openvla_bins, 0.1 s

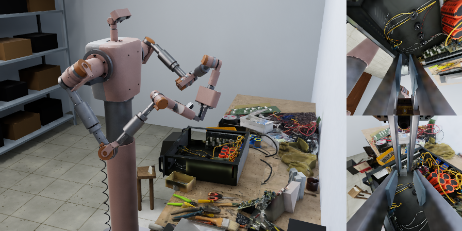R 117 14 1822, 69 37 63, 56 28 -78, 26. L 145 11 1845, -31 94 12, 56 28 -78, 11. Camera 879, 0 -94 -34

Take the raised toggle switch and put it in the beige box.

129 128 130 128 128 128 85 128 128 128 128 128 128 26
